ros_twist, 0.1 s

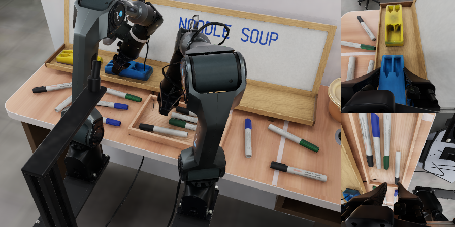R 171 2 99, 1 27 -96, -99 -14 -5, 27. L 349 234 53, -4 50 -86, 100 3 -3, 50. Camera -516 -281 765, 68 27 -68, 36 -93 0

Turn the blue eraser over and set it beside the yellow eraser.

right_twist: {linear: {x: -0.008, y: -0.001, z: -0.003}, angular: {x: -0.13, y: 0.06, z: -0.04}}
right_gripper: {position: 0.027}
left_twist: {linear: {x: 0.001, y: 0.004, z: -0.009}, angular: {x: 0.00, y: 0.00, z: 0.00}}
left_gripper: {position: 0.008}
